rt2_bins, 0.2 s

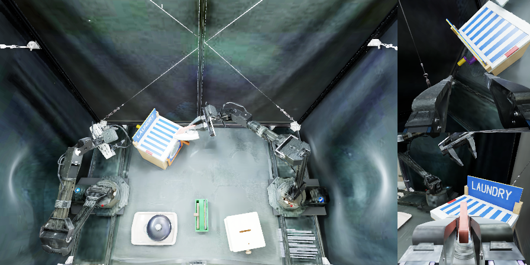R 278 43 271, -23 96 -18, 97 24 0, 10. L 217 368 302, 61 -47 -63, -78 -46 -41, 53. Camera -219 12 1231, 44 -1 -90, 1 -100 1

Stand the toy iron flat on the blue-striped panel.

0 124 170 131 128 129 131 255 139 131 120 85 154 166 70
